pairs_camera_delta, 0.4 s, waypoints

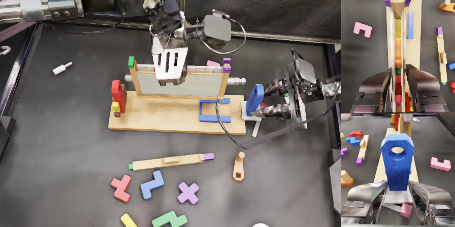R 203 -19 723, -86 18 47, 4 -90 43, 34. L 17 -85 638, 20 42 88, -7 91 -42, 19. Camera 699, -1 -43 -90

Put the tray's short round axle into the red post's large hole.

R: position x=+0 y=+0 z=+0 grip=-34 | L: position x=-6 y=+21 z=+18 rotation rx=-0.5 ry=-1.8 rz=+0.1 grip=-19
